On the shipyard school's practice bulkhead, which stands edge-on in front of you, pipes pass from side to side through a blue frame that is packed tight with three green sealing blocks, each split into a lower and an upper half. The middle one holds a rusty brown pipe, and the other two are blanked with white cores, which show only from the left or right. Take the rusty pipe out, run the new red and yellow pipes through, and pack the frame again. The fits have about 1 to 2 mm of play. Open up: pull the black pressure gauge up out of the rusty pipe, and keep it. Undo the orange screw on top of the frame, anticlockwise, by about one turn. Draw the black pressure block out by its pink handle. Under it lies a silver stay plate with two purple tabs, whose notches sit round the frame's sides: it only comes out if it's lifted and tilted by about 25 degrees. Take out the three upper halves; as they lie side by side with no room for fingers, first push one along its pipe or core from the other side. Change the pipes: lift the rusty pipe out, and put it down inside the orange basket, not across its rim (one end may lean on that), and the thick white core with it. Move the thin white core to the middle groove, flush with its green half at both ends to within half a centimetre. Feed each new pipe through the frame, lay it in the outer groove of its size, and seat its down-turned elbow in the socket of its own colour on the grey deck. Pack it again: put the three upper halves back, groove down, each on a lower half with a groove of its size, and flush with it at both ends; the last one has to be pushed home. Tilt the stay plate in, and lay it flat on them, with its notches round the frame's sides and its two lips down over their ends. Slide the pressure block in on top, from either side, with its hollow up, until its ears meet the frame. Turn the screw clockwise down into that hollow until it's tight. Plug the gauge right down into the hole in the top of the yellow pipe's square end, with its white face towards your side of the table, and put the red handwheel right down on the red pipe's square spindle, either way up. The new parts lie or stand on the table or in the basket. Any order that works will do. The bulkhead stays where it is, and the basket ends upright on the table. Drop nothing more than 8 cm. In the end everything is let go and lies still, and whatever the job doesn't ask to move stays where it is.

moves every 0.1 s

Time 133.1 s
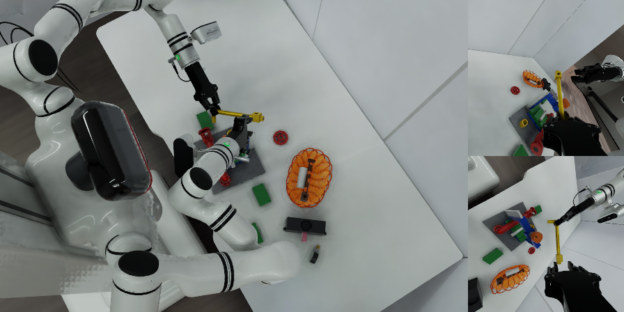C574 R512770345534572561502435576034e521722258 L491790362546539421456432441012e419722406

R503518474499508510517 L497507511508505499490
R503521472498507511510 L497507511509506499490
R504520473499508511500 L498507511510507499490
R504522471499509512500 L497509513511507499490
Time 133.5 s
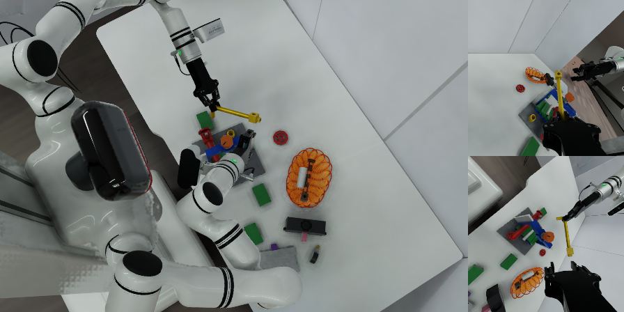C574 R513778335529577557520437575047e520723246 L490793366541549423450441436012e422720407

R504521473498508511500 L498507513510506499490
R504521473498508511500 L497508514510506500490
R504522471499508512500 L497510515511507499490
R504521472499508511500e493493466 L498508514510506499490
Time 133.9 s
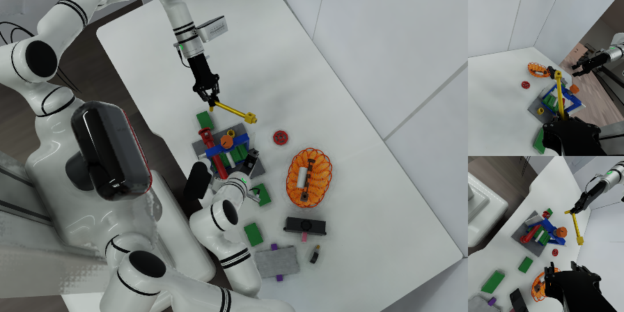C574 R514786324522582553538443573047e517724232 L489797371534559427444451433012e426717407

R505521472498509511500e493491469 L498508513510506499490
R504523471498508512500 L498509514512507499490
R504521473498508511500 L498508513510506499490
R504520473499509511500 L498508513510507498490
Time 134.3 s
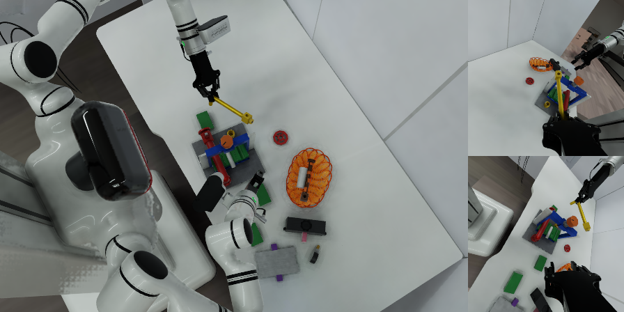C574 R516794314514586549554451569047e513721221 L488800376529569433437461432012e427713408

R503521472499509512500 L497510513511508498490
R503521472498508511500 L499508511509507499490
R503520474499508511500 L500509510509507498490
R503522472499509513500 L499511508510508497490e501500500
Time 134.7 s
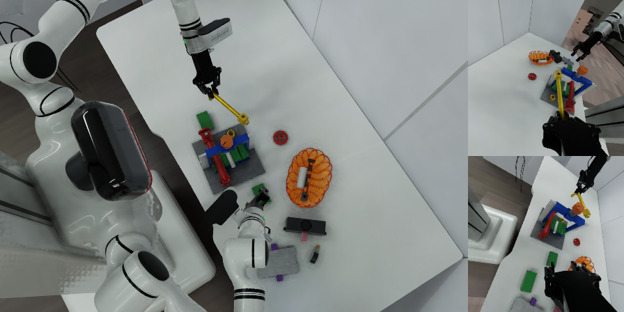C574 R517802304505588547568462563047e509718213 L487804380525576441429472435012e429711408

R503520472498508512500 L499510506508508497490
R503519474499508511500 L499512507507508497490
R502521473499509512500 L499514505508509496490
R502520473499509512500 L501511502507508496490
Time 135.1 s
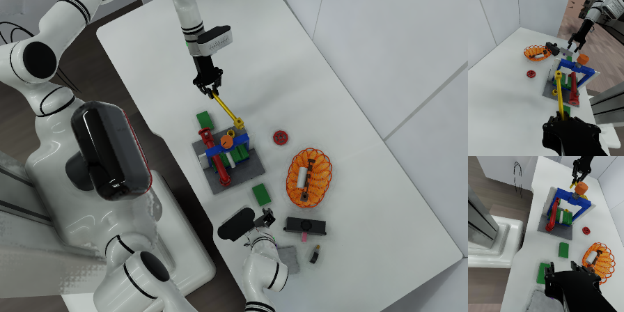C574 R518811293496589546579475556047e507715209 L487809382522581446421483441012e430712407

R501519475499509512500 L501511503506509496490
R501520475499509512500 L501512503507510496490
R500518478499508511500 L501511500506508497490
R497510489500506507500 L501506500503505498490
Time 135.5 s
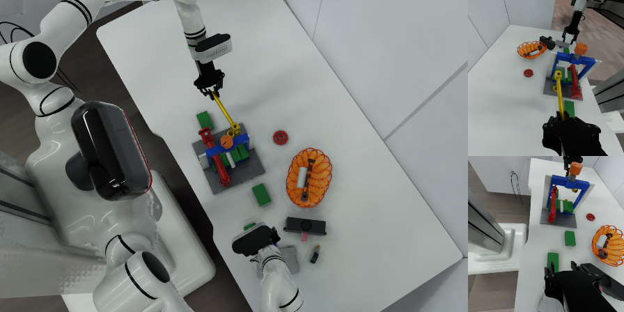C574 R520818283488589545587487547047e505717207 L488813383521584450414491450012e431713407

R497508491500504506500 L500505501503504498490
R498510490500504506500 L500506500503505498490
R499510489500504506500 L500506501503505498490
R497507493500503506500 L500505502503503498490
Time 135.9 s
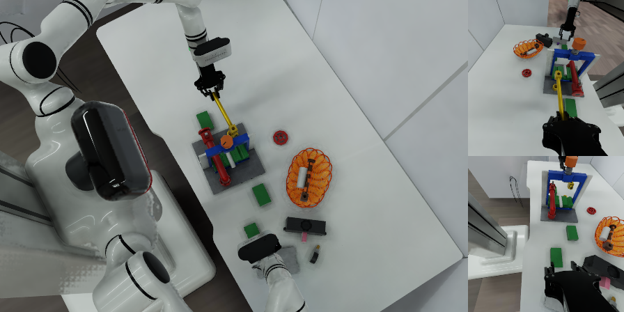C574 R520821279484588545590494543047e503719207 L488815383520586452411496455012e432713406

R498506494500503505500 L500504501502503498490
R497505497500502503500 L499504502502503499490
R498504497500502503500 L499504502
R498504497500502503500 L500503500501502500490
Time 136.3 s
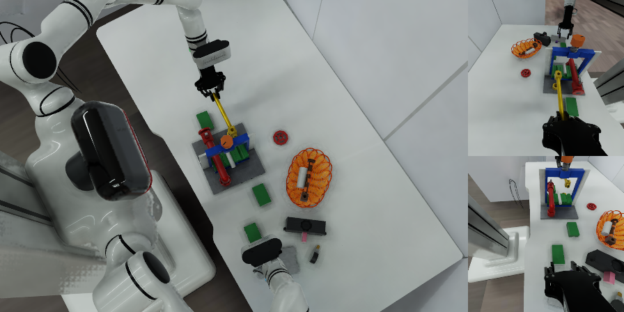C574 R520823276482587545591498540047e503721208 L488816384520586453410498457012e432714406

R498504497500502503500 L500502501
R498503498 L499502500501502499490e497503500
R498503498 L499502500
R498502500 L498502500
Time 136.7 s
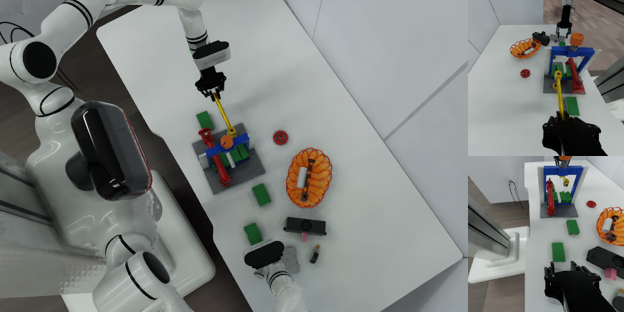C574 R520824275481587545592499539047e503722208 L488816384520586454409499459012e431714406

R497501500
R498500501
R498500501
R498500501
R498500501
hold
R497509506
R496518511500499501500
